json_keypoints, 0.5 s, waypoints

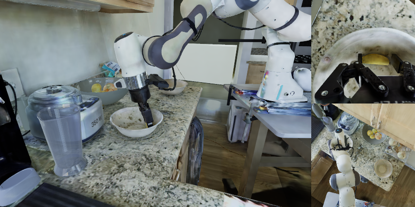R 626 269 24, -23 -6 -97, -28 96 1, 63. Camera 588 945 384, 1 -93 -37, -100 -2 0
{"arm": {"points": [653.4, 276.8, 140.2, 637.7, 229.5, 23.4, 614.1, 309.1, 23.9]}}

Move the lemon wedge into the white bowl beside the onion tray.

{"arm": {"points": [656.7, 276.5, 131.8, 642.5, 229.0, 14.8, 618.8, 309.4, 15.0]}}
